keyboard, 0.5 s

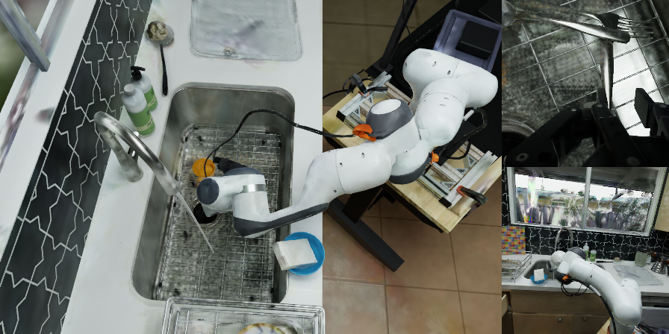R -13 1273 540, 28 90 32, 88 -11 -47, 33. Camera 1346, 0 89 46, 100 0 0

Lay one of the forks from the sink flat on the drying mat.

> f15 x1
